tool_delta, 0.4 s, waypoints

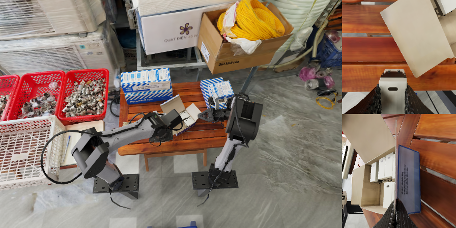R 143 918 483, -86 48 19, 51 78 35, 1. L -48 896 362, 2 97 24, 100 -4 8, 22. Camera 983, -1 88 48, 100 1 0

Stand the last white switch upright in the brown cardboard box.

R500500500500500500499 L538541479511500469493
